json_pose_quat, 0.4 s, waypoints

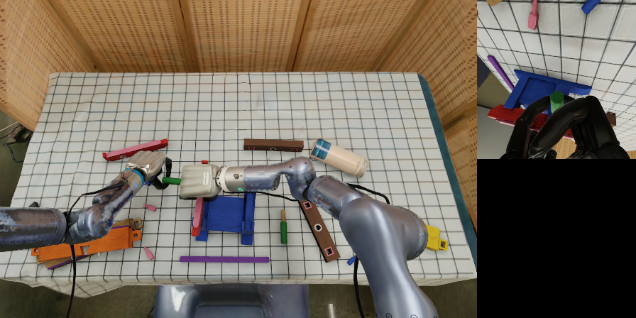R 387 78 115, -42 4 -91, 9 100 0, 16, tips -20 101 104, -40 117 133, -40 85 90, -52 87 72, -66 87 59. L 439 177 98, -24 -54 -81, 96 -5 -26, 17, tips 14 98 105, 39 115 134, 33 85 81, 45 87 64, 61 89 53. Camera 204 -32 850, 37 1 -93, 1 -100 -1
{"right": {"position": [0.387, 0.078, 0.115], "rotation": [0.215, -0.042, -0.976, -0.009], "gripper": 0.016, "thumb": [-0.020, 0.101, 0.104], "index": [-0.040, 0.117, 0.133], "middle": [-0.040, 0.085, 0.090], "ring": [-0.052, 0.087, 0.072], "little": [-0.066, 0.087, 0.059]}, "left": {"position": [0.439, 0.177, 0.098], "rotation": [0.105, 0.664, 0.681, -0.292], "gripper": 0.017, "thumb": [0.014, 0.098, 0.105], "index": [0.039, 0.115, 0.134], "middle": [0.033, 0.085, 0.081], "ring": [0.045, 0.087, 0.064], "little": [0.061, 0.089, 0.053]}}

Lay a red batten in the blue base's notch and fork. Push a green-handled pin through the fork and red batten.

{"right": {"position": [0.386, 0.078, 0.116], "rotation": [0.216, -0.042, -0.975, -0.013], "gripper": 0.000, "thumb": [-0.020, 0.101, 0.105], "index": [-0.040, 0.116, 0.133]}, "left": {"position": [0.437, 0.154, 0.100], "rotation": [0.107, 0.672, 0.666, -0.306], "gripper": 0.001, "thumb": [0.014, 0.097, 0.106], "index": [0.039, 0.114, 0.134]}}
